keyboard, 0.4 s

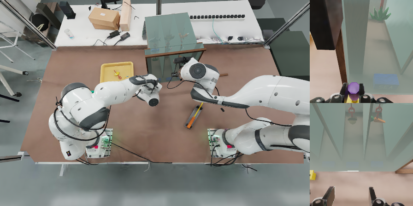R 162 751 471, -6 87 49, 99 0 13, 52. L -47 963 516, -9 64 77, 99 -4 14, 17. Camera 1051, -1 95 32, 100 2 0

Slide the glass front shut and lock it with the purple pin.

R> x1 L> d1 f13 j1 x17
